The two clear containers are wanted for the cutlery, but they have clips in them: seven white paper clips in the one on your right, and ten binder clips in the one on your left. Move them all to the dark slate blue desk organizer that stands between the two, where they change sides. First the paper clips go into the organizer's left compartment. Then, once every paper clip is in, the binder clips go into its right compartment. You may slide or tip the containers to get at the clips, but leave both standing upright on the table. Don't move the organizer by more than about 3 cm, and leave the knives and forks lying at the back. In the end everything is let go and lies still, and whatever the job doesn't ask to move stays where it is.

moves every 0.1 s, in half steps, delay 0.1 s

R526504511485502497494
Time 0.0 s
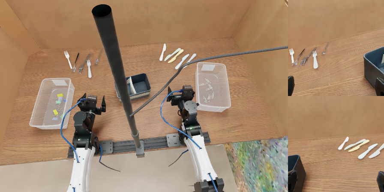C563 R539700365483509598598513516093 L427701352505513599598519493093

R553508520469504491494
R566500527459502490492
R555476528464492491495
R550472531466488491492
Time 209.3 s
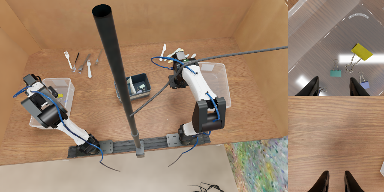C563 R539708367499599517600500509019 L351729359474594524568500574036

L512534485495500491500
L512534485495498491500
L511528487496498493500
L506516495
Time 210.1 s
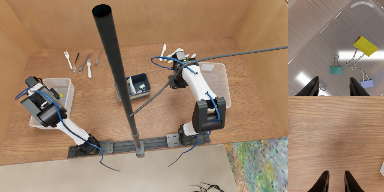C563 R539708367499599517600500509019 L353733357477595521568500574036

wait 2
L500518500
L500534500
L505542497
L507538496497496499500
L504528498
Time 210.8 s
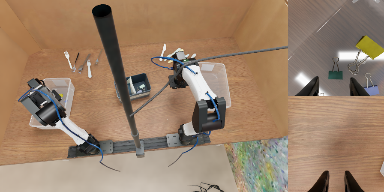C563 R539708367499599517600500509019 L353739357477595522567499574036

L503520501
L503518501
L503512501
L503512501
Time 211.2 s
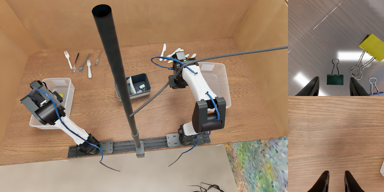C563 R539708367499599517600500509019 L353742357477595522566499575036

L504512503
L504516503
L504512503
L504506503
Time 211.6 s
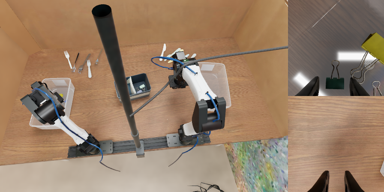C563 R539708367499599517600500509019 L353744357477595522566499575036

L504504500
L504506500
L504506500
L504504500
L504504498
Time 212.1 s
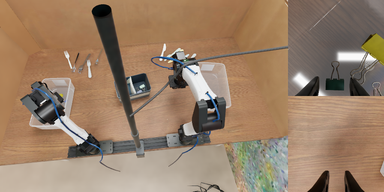C563 R539708367499599517600500509019 L353745357477595522566499575036

L501504497
L501504497
L501504497
L501504497
L501504497
L501504497
L501504497497500499495
L501504497497500499495
L498504496497500499492
L498504496497498499492
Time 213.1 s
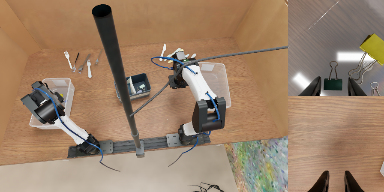C563 R539708367499599517600500509019 L354745358477595522566499575030

L498504496497500499492
L497504495497500499492
L496504493497498499492
L495504491497498499492
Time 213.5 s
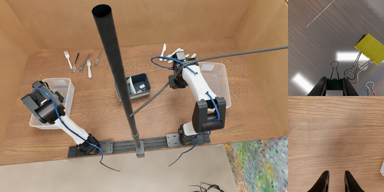C563 R539708367499599517600500509019 L354745359477595523567498575019

L495504491496498500492
L495504491496498502495
L495504491496498502495
L495492491496498500506
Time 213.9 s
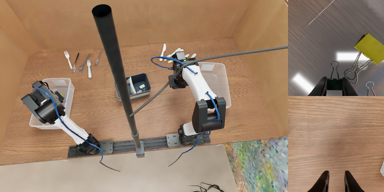C563 R539708367499599517600500509019 L354745359477595523567498575019

L495480491
L494434492
L492390497
L483348511508500507500
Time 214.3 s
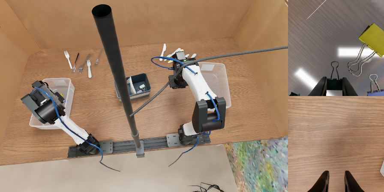C563 R539708367499599517600500509019 L357744355482597516566500575019

L465356532520500517500
L461340538524500521500
L474370524518500513500
L478382523518500513500
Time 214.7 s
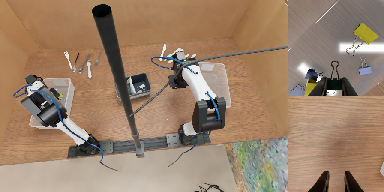C563 R539708367499599517600500509019 L356730355483598514566501575019

L476404524518500513500
L481422519517500511500
L482432518517500511500
L484434517517500511500
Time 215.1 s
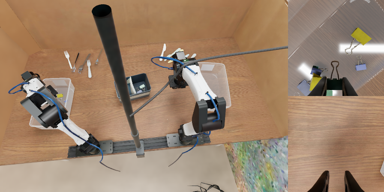C563 R539708367499599517600500509019 L356725356482597514566501575019

L483434515515500512500
L483434515515500512500
L487442514514500511500
L491464509510500506500
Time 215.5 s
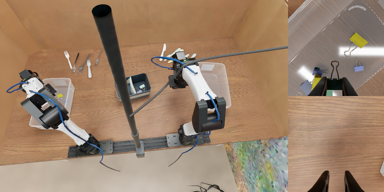C563 R539708367499599517600500509019 L354720357478596518566501575019

L496488502
hold
L503504501
L503504501
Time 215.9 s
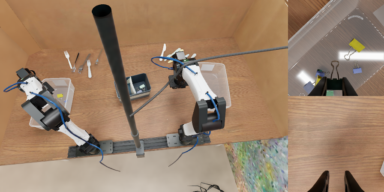C563 R539708367499599517600500509019 L353716357476595521566500575019

hold
hold
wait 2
L511476499
L520450499
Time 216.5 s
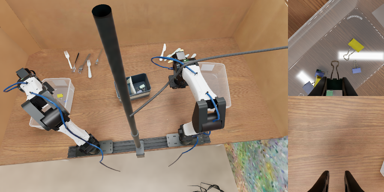C563 R539708367499599517600500509019 L354716357477595520566500575019

L539440505503504501500
L555438510506506504500
L576458513505510502500
L588478509502510499500
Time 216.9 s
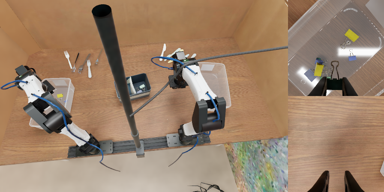C563 R539708367499599517600500509019 L359709356478595520567499574019

L595500501498510496500
L599514492496508493500
L598516490496508493500
L597514491495506494500
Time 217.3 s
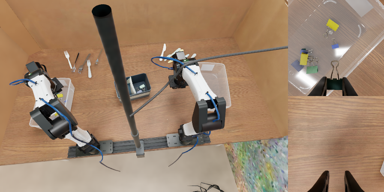C563 R539708367499599517600500509019 L372705358480595524571497570019

L595514492495506494500
L594514490495506494500
L592516486493506495500
L589514486494506496500
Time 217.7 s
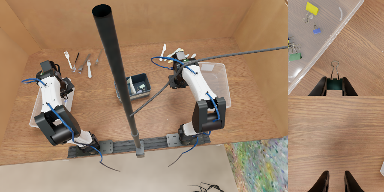C563 R539708367499599517600500509019 L389705358486596525576494565019

L589516486494504496500
L587516485494504496500
L587516485493504499500
L587516485493502499500
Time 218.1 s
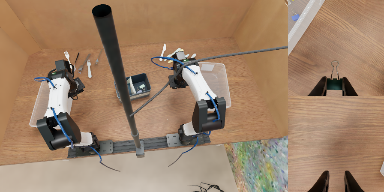C563 R539708367499599517600500509019 L404705358490596525580492559019

L584516484493502499500
L581516483493502499500
L581516483493502499500
L581516483493502499500
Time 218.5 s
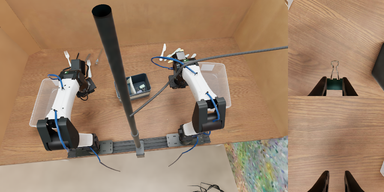C563 R539708367499599517600500509019 L418705358494597525583491555019

L579516484493502499500
L579516484494502501500
L577514488494502501500
L579514491492502502500
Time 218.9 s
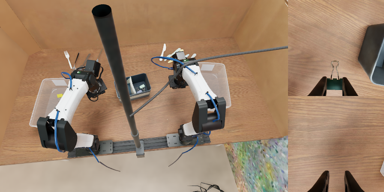C563 R539708367499599517600500509019 L435705356499597524586489549019

L580514497493502504500
L581510504496502502500
L580508506496502502500
L581506508496502502500
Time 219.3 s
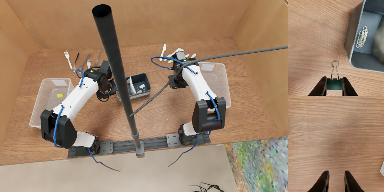C563 R539708367499599517600500509019 L449706355501598521589489545019

L582508510496504502500
L581510513496504502500
L582510516496504502500
L583512518496506502500
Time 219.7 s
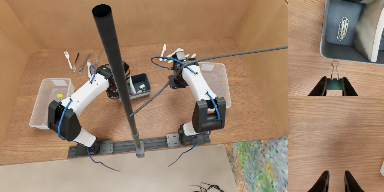C563 R539708367499599517600500509019 L461706356504598520590488542019

L581512521496506502500
L579514527496506502500
L572514539496508502500
L566518549494510501500
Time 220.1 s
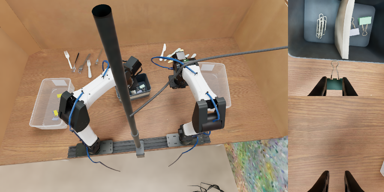C563 R539708367499599517600500509019 L476705362506598519592487538019

L553520560494510501500
L548524567494512501500
L542526568494516501500
L532542567494516501500
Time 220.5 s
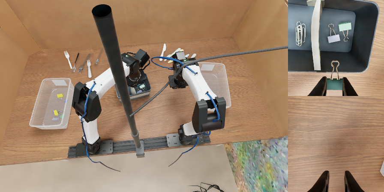C563 R539708367499599517600500509019 L486706372509598517593485535019

L526558563495514503500
L517580543495512503500
L514594527497510504500
L505600509496506505500
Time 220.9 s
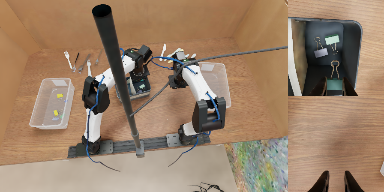C563 R539708367499599517600500509019 L490712383512598518594483531019

L494606492491504509500
L488604486488504511500
L488592486489504510500
L489580488490504507500
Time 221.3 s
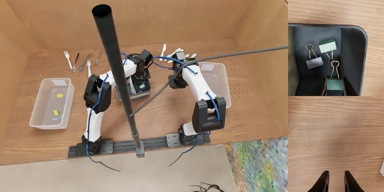C563 R539708367499599517600500509019 L492722384513598518594482530019

L489568488490504507500
L489564488491504509500
L489562488493504508500
L487562489493504508500
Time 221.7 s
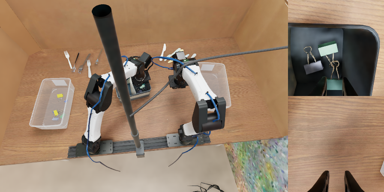C563 R539708367499599517600500509019 L492726384513598518594482529019

L486562487491504509500
L488562486491502509500
L486562487491502509500
L486556487491502509500
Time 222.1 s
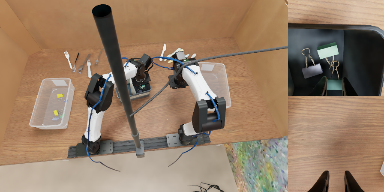C563 R539708367499599517600500509019 L492729384513598518594482529019

L486550487491502509500
L487546489493502508500
L487544489493502508500
L486544487493502508500
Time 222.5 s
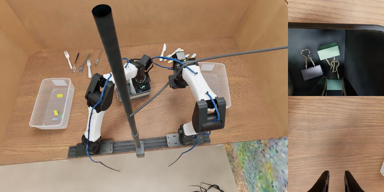C563 R539708367499599517600500509019 L492730384513598517594483529019

L486544487493502508500
L488538490493502508500
L493522495496502505500
L496506500
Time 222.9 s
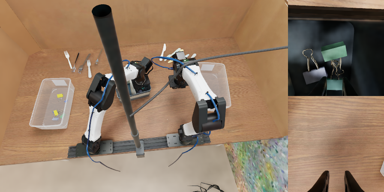C563 R539708367499599517600500509019 L490736382510599514595486529019

hold
hold
hold
hold
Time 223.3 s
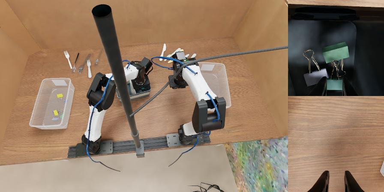C563 R539708367499599517600500509019 L490736382510599513595487529019

L500498500503500501514
L500498500503500501510
hold
L503494501
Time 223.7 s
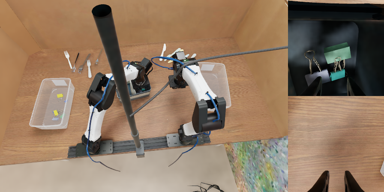C563 R539708367499599517600500509019 L490737382509599513595487529030

L503494501
L503494501
L503494501
L504450500
L504406500
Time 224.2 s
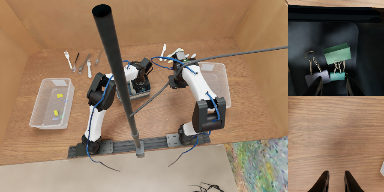C563 R539708367499599517600500509019 L489737382508599513595488529029

L509378509
L519364524512500489500
L501372520513500491500
L484386513512500492500
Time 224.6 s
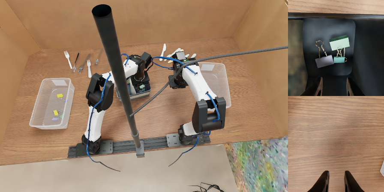C563 R539708367499599517600500509019 L488724381506599510595491529029

L457410509511500495500
L436424511513500495500
L420444505513502498500
L411466497510504502500
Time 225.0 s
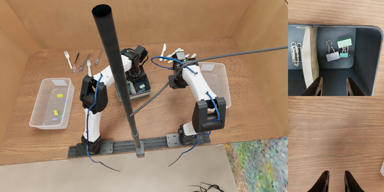C563 R539708367499599517600500509019 L481713382507599514595489530029

L412482496508504503500
L411486494506506504500
L412486496506506504500
L415482496509506504500
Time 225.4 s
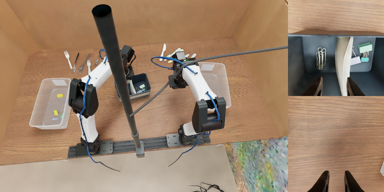C563 R539708367499599517600500509019 L466712381506599516595490529029

L415482496509506504505
L414484495509506504505
L412486496508506503500
L413486493508506503500
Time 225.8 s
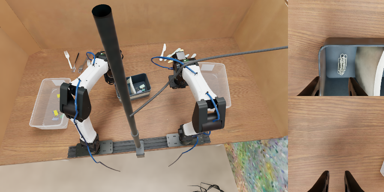C563 R539708367499599517600500509019 L452711380504598519595491529033

L416486494508508503500
L418486493508508503500
L420488494508510503500
L420488494508510503500
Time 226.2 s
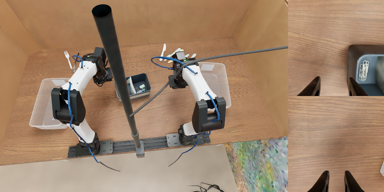C563 R539708367499599517600500509019 L436711379501598522595493529033

L422488493507510501500
L422488493507510501506
L423490495509510500506
L425490494509510500500
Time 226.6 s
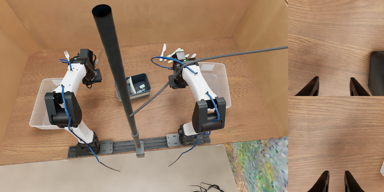C563 R539708367499599517600500509019 L420711378498597524596495529037

L427490493509510500500
L427488493509512500500
L427488495509512500500
L426488495509512500500
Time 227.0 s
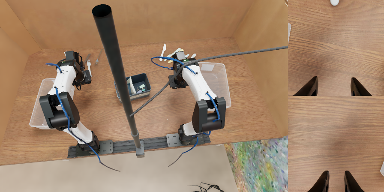C563 R539708367499599517600500509019 L406711377496596527596496528039

L427488497509512500500
L428490499509512500500
L426490504509512500506
L423492508509512500506
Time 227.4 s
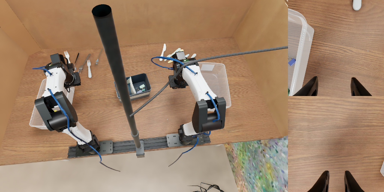C563 R539708367499599517600500509019 L392711374495596529596497527040

L420492514512510501500
L418490515512510501500
L418488515512512501500
L419488517512512501500
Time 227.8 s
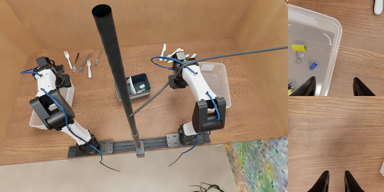C563 R539708367499599517600500509019 L378712372493595531596498526044

L419492517512512501500
L418496515512510501500
L421508516513510503500
L424520514513510503500
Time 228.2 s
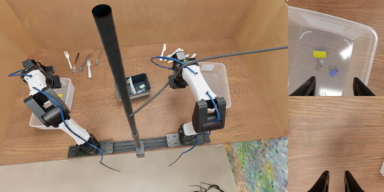C563 R539708367499599517600500509019 L363712372492594534597499525044

L443542516511510499500
L458554515508510498500
L480542515507508496500
L499548507504506494500
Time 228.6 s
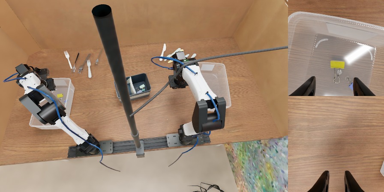C563 R539708367499599517600500509019 L353719373489592537597502523044

L506554504503504492500
L509558500502504490500
L511556499499504489500
L509546500500502491500
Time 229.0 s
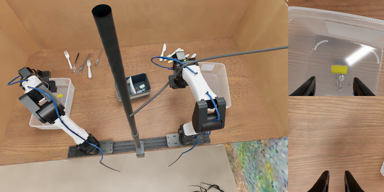C563 R539708367499599517600500509019 L352725373489592539598502521044

L506538504502502490500
L508534503502502490500
L508534503502502490500
L507534501501502493500
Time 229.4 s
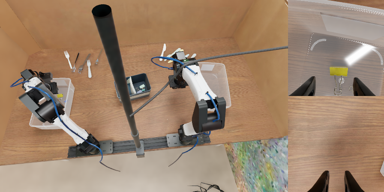C563 R539708367499599517600500509019 L352729373490592538598502521044

L507532501501502493500
L507530501500502491500
L507524501500502491500
L505520502501502493500
